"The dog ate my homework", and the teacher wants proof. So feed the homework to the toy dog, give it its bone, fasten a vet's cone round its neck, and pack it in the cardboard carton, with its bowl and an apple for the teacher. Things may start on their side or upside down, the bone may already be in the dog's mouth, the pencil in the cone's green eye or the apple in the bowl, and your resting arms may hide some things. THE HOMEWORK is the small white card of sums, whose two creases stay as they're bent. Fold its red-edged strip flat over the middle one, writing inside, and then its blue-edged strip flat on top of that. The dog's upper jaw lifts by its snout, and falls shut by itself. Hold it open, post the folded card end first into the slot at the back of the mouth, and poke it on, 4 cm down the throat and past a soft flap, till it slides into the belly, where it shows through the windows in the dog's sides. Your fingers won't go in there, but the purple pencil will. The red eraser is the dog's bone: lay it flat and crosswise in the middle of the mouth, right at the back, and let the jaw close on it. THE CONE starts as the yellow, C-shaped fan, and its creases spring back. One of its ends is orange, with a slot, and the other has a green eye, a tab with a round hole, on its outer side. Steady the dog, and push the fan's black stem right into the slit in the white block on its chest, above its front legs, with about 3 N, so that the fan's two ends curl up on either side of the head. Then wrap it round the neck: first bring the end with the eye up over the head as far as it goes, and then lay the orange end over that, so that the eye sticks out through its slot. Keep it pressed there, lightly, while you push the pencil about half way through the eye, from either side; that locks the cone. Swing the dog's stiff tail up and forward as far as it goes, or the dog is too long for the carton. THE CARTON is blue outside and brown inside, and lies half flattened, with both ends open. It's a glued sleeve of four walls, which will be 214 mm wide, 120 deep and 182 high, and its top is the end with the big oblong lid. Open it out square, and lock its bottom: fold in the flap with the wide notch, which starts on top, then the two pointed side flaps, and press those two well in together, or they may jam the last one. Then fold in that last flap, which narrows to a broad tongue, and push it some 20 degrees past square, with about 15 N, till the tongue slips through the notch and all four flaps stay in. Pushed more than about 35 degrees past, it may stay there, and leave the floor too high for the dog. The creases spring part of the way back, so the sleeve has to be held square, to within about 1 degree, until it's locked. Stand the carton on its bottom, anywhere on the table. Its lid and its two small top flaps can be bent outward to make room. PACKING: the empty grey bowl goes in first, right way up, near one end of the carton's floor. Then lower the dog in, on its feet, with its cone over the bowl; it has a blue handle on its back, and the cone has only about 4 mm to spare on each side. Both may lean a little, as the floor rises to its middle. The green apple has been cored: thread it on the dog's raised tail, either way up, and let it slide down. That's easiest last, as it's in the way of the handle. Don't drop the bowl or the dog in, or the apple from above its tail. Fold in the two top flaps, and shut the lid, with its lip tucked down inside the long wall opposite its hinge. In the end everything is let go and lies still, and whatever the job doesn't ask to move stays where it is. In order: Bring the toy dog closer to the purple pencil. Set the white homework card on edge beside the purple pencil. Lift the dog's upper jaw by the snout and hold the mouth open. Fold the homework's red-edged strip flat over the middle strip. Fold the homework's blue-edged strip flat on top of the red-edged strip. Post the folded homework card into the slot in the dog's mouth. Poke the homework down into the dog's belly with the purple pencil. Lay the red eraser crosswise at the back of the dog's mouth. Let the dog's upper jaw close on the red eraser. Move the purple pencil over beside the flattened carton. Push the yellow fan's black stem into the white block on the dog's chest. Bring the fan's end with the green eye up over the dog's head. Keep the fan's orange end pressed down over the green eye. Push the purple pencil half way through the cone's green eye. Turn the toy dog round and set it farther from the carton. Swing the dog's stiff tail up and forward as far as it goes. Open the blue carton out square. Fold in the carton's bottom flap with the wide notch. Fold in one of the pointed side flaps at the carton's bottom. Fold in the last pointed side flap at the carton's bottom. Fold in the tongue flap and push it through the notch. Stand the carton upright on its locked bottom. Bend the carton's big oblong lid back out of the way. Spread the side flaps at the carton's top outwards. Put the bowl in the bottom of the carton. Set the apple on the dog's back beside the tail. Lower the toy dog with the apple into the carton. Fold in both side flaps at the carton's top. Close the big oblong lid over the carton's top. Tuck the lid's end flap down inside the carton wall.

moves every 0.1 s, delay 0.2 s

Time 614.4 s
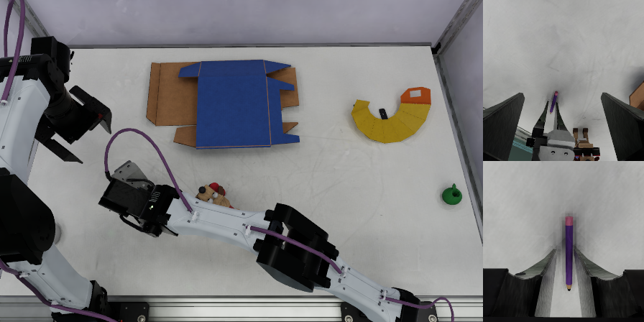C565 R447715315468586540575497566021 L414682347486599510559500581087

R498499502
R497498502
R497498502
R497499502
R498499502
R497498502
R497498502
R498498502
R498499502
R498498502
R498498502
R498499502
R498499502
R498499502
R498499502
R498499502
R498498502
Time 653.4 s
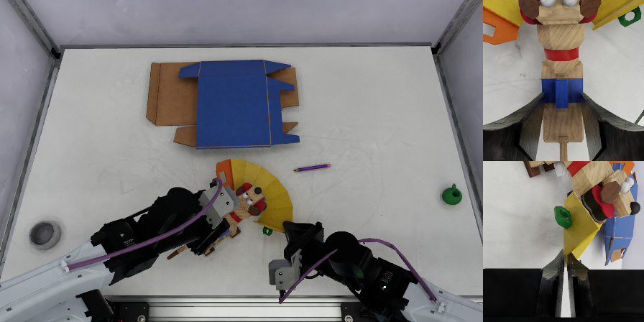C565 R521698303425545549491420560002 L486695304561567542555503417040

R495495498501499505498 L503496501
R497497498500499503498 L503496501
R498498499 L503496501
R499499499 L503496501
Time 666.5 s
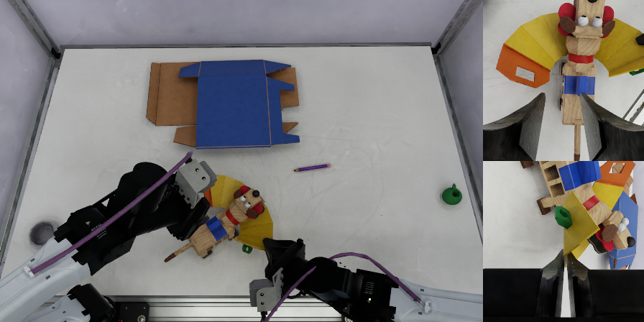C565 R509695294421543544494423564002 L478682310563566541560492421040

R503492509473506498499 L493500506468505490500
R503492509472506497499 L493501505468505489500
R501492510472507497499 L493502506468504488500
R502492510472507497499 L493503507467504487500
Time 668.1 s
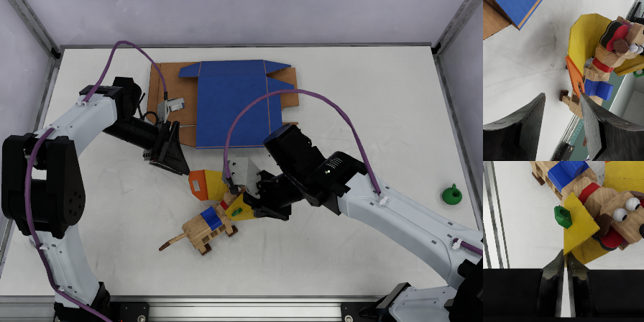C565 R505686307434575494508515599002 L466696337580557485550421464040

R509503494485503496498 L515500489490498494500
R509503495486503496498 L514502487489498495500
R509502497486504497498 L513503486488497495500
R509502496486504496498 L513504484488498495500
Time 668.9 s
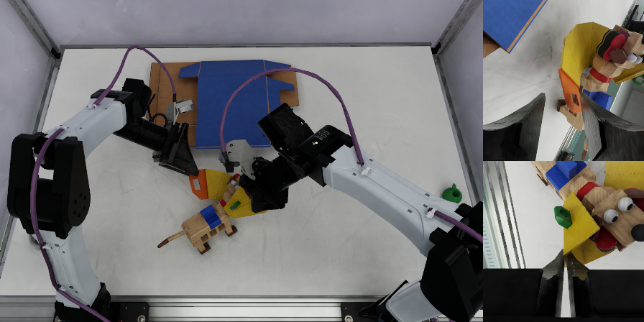C565 R504686310436575484513532594002 L472698337581556485548420463040

R511504492485503496498 L505498486489498496500
R511504490487502496498 L504498486489498496500
R511505489488502496498 L504498485489498496500
R511505488489502497498 L504498485489498496500
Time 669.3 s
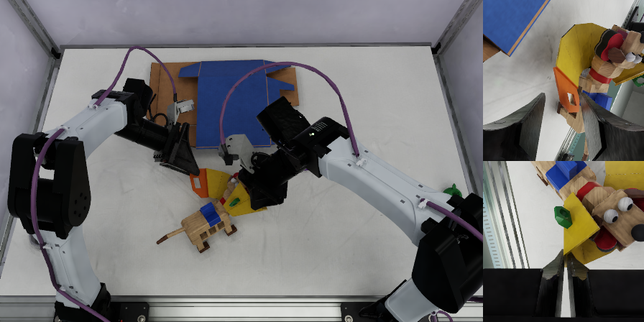C565 R503685311436575481515536592002 L472698338582556486548420463040

R511505488490501497498 L504498485489498496500
R511505488490501497498 L504497485489498496500
R511505488490501497498 L504497485489499496500
R512505488490501497498 L504497485489499496500
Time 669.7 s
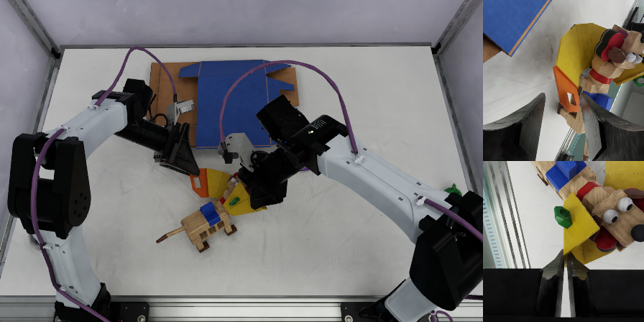C565 R503685312436575480516537591002 L472699338582556486548420464040

R511505488490501497498 L504497485489499496500
R511505488490501497498 L504497485489499496500
R511505488490501497498 L504497485489499496500
R511505488490501497498 L504496485489499496500
R511505488490501497498 L504497485489499496500
R511505488491501497498 L504497485489499496500
R509504490493501497498 L504496485489499496500
R507504492495501497498 L503497485489499496500
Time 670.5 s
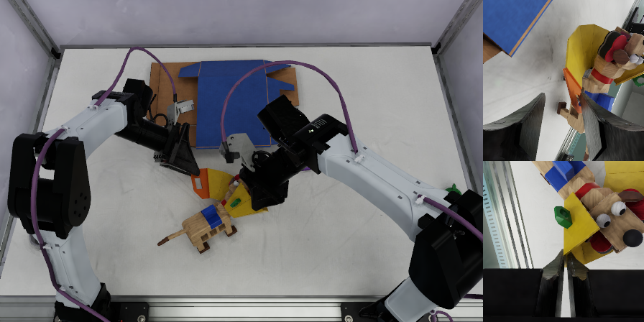C565 R504686311436574478516540590002 L472699338582556486548420464040

R507503492495500497498 L503498486489498497500
R507503492495500497498 L503498486489499497500
R507503492495500497498 L503498486489499497500
R507503492496500497498 L503498486490499497500
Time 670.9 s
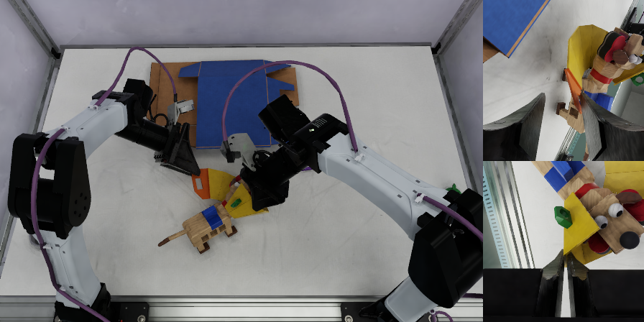C565 R504686311436573478516541590002 L472698338582555486548420464040

R507503492496500497499 L502498486490499497500
R507503492496500497499 L502498486490499497500
R506503492496500497499 L502499486489499497500
R507503492496500497499 L502498486490499497500
R506503492496500497499 L502498486490499497500
R507503492496500497499 L502498486490499497500
R507503492496500497499 L503499486490499497500
R507503492496500497499 L502499486490499497500
R506503492496500497499 L502499486490499498500
R506503493497500497499 L501500487490499498500
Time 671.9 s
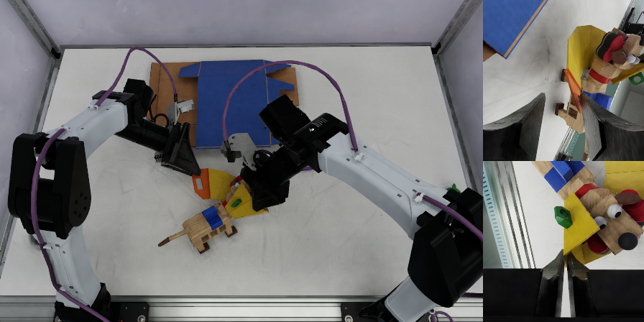C565 R504686311436573477516542589002 L473698337583554485547419464040

R506503493497500497499 L501500488491499498500
R506503493497500497499 L501500488491499498500
R506503493497500497499 L493496490491499499500
R506503493497500497499 L486493493491499499500
R506503493497500497499 L479489495491499499500
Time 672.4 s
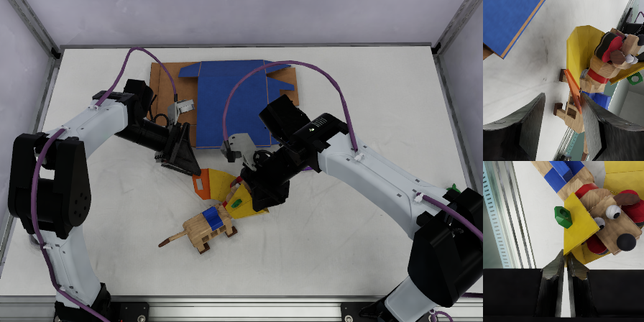C565 R504686310436573477516542589002 L473698337583553485546418465040

R505503494497500497499 L474488500493499499500
R505503495498501498499 L477490500494499499500
R505502495498501498499 L480492498495500500500
L484492495494501500500
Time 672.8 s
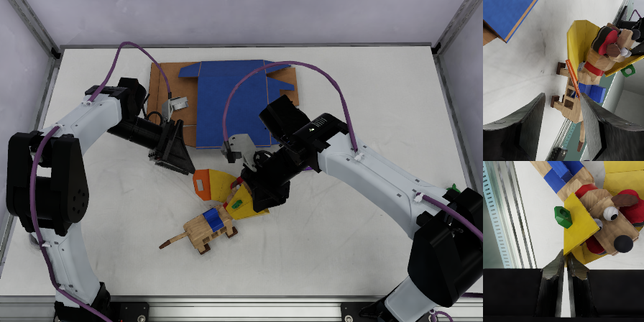C565 R505686309437574475517544588002 L469695338584552484546417467040

R498499504 L487492495494501500500
R498499504 L486493496494500500500
R498499504 L488495495494500500500
R498499504 L488495495494500500500
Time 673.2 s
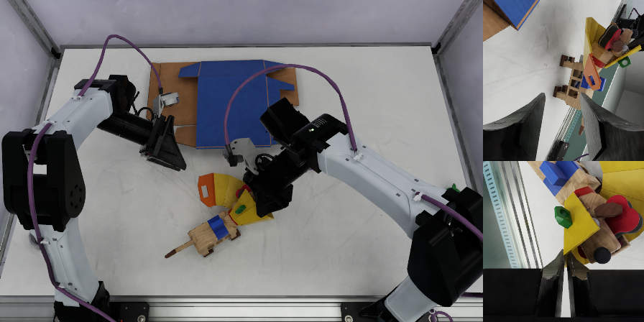C565 R507687308439574473518546587002 L465693339584552484545417467040

R498499504 L489495496494500500500
R498499504 L488494497494500500500
R498499504 L490495496494499500500
R498499504 L493496495494499501500
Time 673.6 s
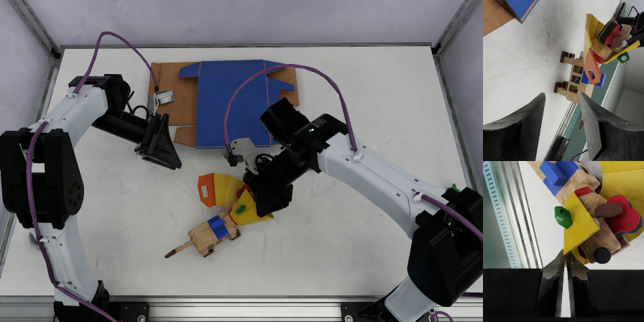C565 R507687308439574473518546587002 L462692340584552484545417467040

R498499503 L495497493493499501500
R498499503 L496497493494500500500
R499499504 L497497494494500500500
R499499504 L497497494494500500500
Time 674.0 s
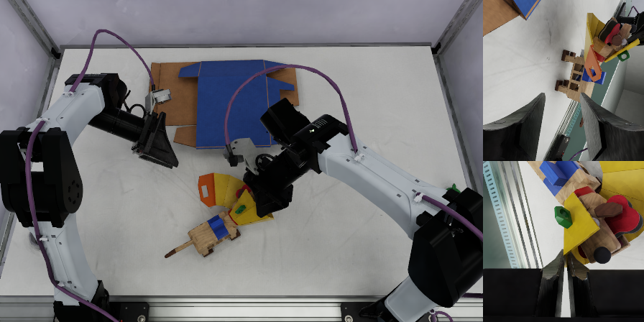C565 R507687308438574473518546587002 L461692340584552484545417467040

R498499504 L497497495494499500500
R498499503 L497498495494499500500
R499499504 L497498495494499500500
R499499504 L497498495494499500500
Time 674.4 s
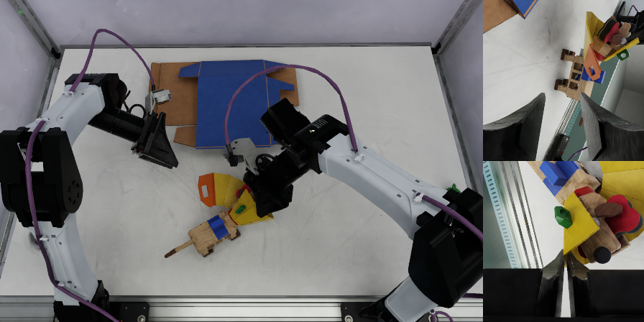C565 R507687308438574473518546587002 L461691340584552483545417467040

R498499504 L497498495494499500500
R498499504 L497498495494499500500
R498499503 L497498496495499500500
R499499504 L498498497496499500500
R499499503 L499498498
R499499504
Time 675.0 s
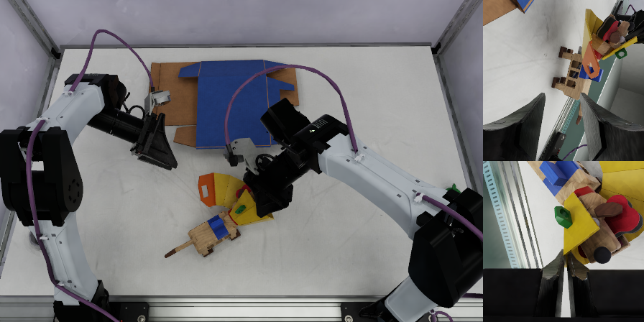C565 R507687308438574473518546587002 L460691339584551482545416470040

R499499504
R499499503
R498499503
R499499503
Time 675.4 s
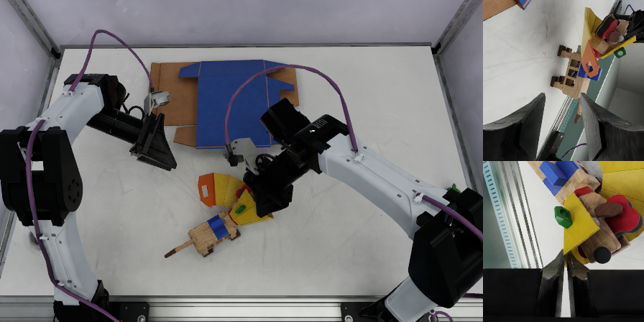C565 R507687308438574473518546587002 L460691339584551482545415471040

R499499504
R499499504
R499499504
R499499503
R499499503
R498499503
R498500503 L507504497
R498500503 L514508495499501500500
R499500504 L521512492
R499500504 L526515489499501499500
R499500503 L529516487
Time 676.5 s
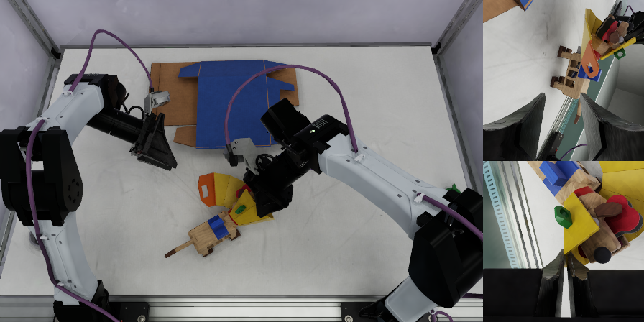C565 R507687308438574474518546587002 L461692339584551482546415472040

R498500503 L529512490500500498500
R499500503 L528507493502500497500
R499500504 L527502495503499496500
R499500504 L525494495503498496500
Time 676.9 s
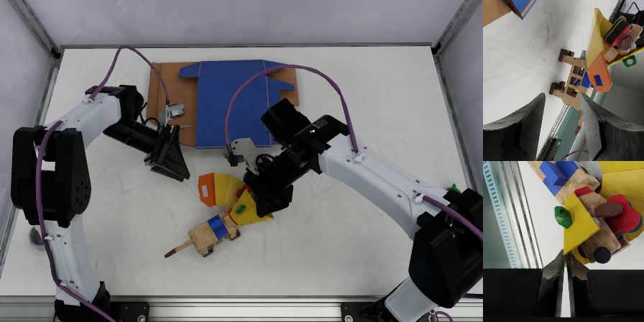C565 R507687308438574474518546587002 L467698334582552477547415476040

R498500503 L523485494503497496500
R498500503 L520477495503494497500
R499500504 L518472493502492497500
R499500504 L517471491501490498500
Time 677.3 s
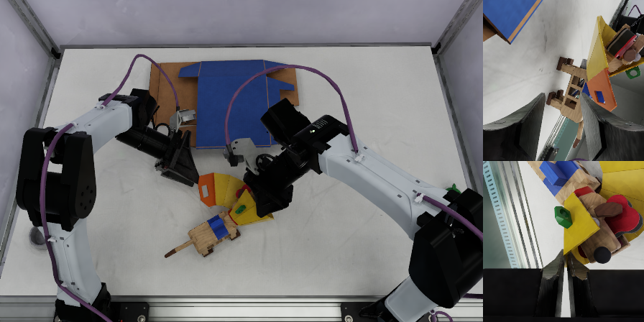C565 R507687308438574474518546587002 L473700333582552477548415477040

R498500504 L517473490499488499500
R498500503 L517476489499487499500
R498500503 L516478489498486500500
R499500503 L516481489498485501500
